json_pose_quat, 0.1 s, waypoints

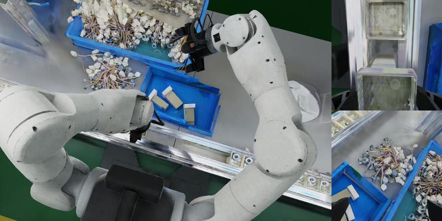R 475 16 378, -11 66 -74, 78 52 35, 79. L 236 74 190, -2 0 -100, 100 0 -2, 51. Camera 100 -56 1114, 24 7 -97, 28 -96 1
{"right": {"position": [0.475, 0.016, 0.378], "rotation": [0.201, -0.391, -0.847, -0.300], "gripper": 0.079}, "left": {"position": [0.236, 0.074, 0.190], "rotation": [0.006, -0.708, -0.706, 0.007], "gripper": 0.051}}

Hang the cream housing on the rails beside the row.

{"right": {"position": [0.474, 0.017, 0.377], "rotation": [0.200, -0.391, -0.848, -0.298], "gripper": 0.080}, "left": {"position": [0.233, 0.080, 0.181], "rotation": [0.012, -0.707, -0.707, 0.010], "gripper": 0.038}}
